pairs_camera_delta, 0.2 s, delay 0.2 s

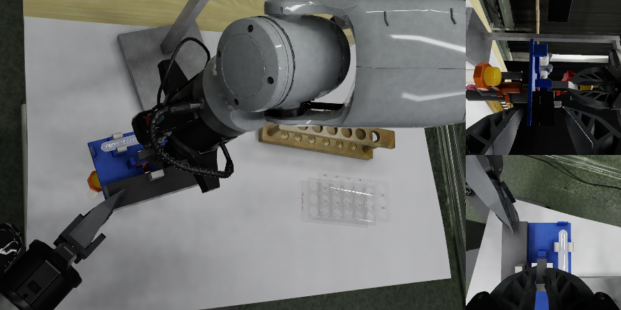R -93 -6 687, -57 30 76, -33 -94 13, 10. L -146 59 703, 59 -69 42, 36 -24 -90, 41. Camera 924, 37 -24 -90

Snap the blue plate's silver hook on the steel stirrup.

R: position x=+0 y=+0 z=+0 grip=-10 | L: position x=+8 y=-7 z=+6 rotation rx=-0.2 ry=-0.1 rz=+0.1 grip=+1
